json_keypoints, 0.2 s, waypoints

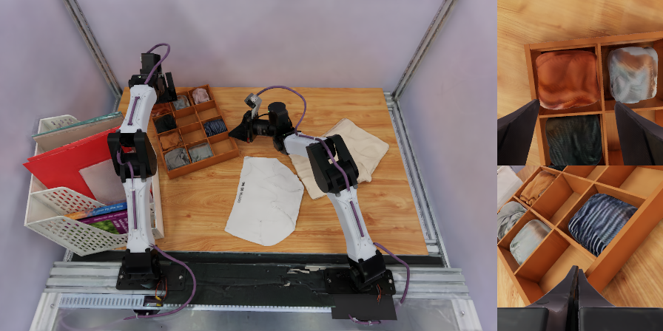R 492 88 66, 25 95 -17, 84 -30 -46, 0. L 614 357 101, 62 21 -75, 29 -96 -3, 71. Camera -173 6 958, 51 2 -86, 2 -100 -1
{"right": {"points": [461.4, -26.7, 85.9, 483.4, 90.7, 70.4, 500.1, 84.6, 61.3]}, "left": {"points": [539.3, 331.8, 191.0, 627.3, 314.0, 99.4, 601.0, 400.9, 102.3]}}

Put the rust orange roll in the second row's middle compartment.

{"right": {"points": [458.5, -26.3, 75.7, 481.6, 90.1, 55.4, 498.0, 83.5, 46.1]}, "left": {"points": [551.7, 342.8, 186.9, 649.2, 330.1, 104.4, 616.3, 414.7, 102.5]}}
